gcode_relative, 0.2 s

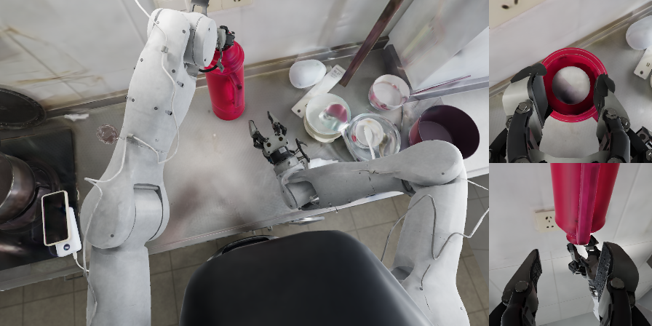R 514 -125 211, 97 24 9, -24 97 -2, 58. L 689 -58 375, 62 -33 -71, -48 -88 -1, 46. Camera 195 2 919, 27 -7 -96, -24 -97 0

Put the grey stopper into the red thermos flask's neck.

T1 G91 G1 X0.0 Y0.0 Z0.0 A0.0 B0.0 C0.0 S58.7
T2 G91 G1 X-0.2 Y-0.1 Z-0.4 A-0.3 B0.1 C0.1 S52.8
